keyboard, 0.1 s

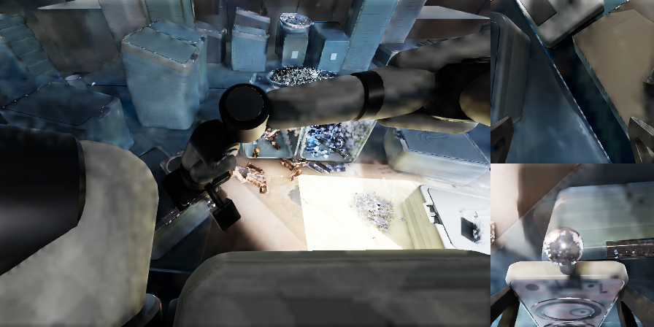R -113 350 250, -24 91 34, -76 4 -65, 72. L -420 230 125, 31 93 -21, -57 0 -82, 89. Base. Camera 531, -1 73 68, 100 1 0

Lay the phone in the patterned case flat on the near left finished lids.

R> a14 s3 q1 x41
